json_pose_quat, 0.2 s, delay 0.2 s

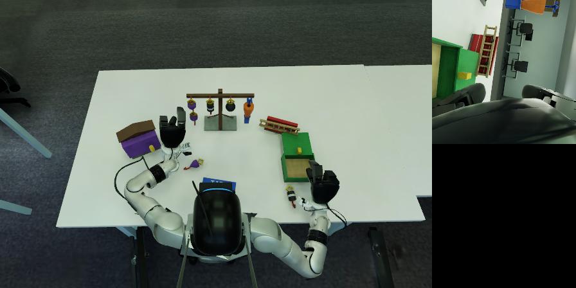R 229 -330 168, 94 28 -19, 16 14 98, 42, tips -30 62 129, -31 112 124, -56 44 53. L 413 142 238, 99 -9 -15, 9 -48 87, 47, tips 27 55 123, 31 114 125, 53 41 49. Camera -126 -10 995, 48 1 -88, 0 -100 -2
{"right": {"position": [0.229, -0.330, 0.168], "rotation": [0.404, 0.434, 0.638, 0.492], "gripper": 0.042, "thumb": [-0.030, 0.062, 0.129], "index": [-0.031, 0.112, 0.124], "middle": [-0.056, 0.044, 0.053]}, "left": {"position": [0.413, 0.142, 0.238], "rotation": [0.360, 0.666, 0.361, 0.544], "gripper": 0.047, "thumb": [0.027, 0.055, 0.123], "index": [0.031, 0.114, 0.125], "middle": [0.053, 0.041, 0.049]}}

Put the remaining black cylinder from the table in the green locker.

{"right": {"position": [0.209, -0.328, 0.166], "rotation": [0.443, 0.376, 0.731, 0.358], "gripper": 0.045}, "left": {"position": [0.413, 0.142, 0.237], "gripper": 0.045, "thumb": [0.027, 0.054, 0.123]}}
